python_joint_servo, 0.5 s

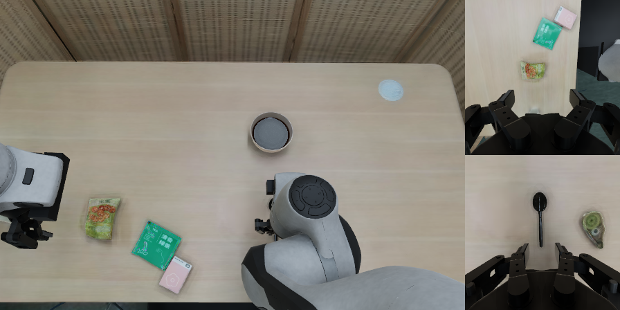R joints 25 -9 -15 -169 -7 160 -29, 321 -181 80, 0 0 -100, 1 -100 0, 40. L joints 0 -41 -1 -155 1 113 46, 326 253 299, -1 2 -100, -100 3 1, 85. Camera 199 -63 888, 36 0 -93, 0 -100 0
right.servo_j([0.433, -0.162, -0.255, -2.950, -0.117, 2.794, -0.499])
right.gripper.move(0.040)
left.servo_j([-0.001, -0.711, -0.011, -2.699, 0.019, 1.977, 0.801])
left.gripper.move(0.085)

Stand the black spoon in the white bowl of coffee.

right.servo_j([0.489, 0.038, -0.255, -2.930, 0.055, 2.966, -0.610])
